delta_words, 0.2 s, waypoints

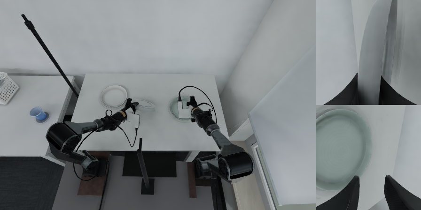R 191 812 501, -11 67 74, -11 -74 66, 28. L -119 835 520, 47 43 77, -9 89 -45, 13. Camera 964, 1 85 53, 100 -1 0

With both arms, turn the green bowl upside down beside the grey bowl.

R right 4 down 21 near 6 tipnear 5 cw 1 close 1 L left 1 up 8 near 3 tipaway 6 cw 2 tipleft 2 close 13
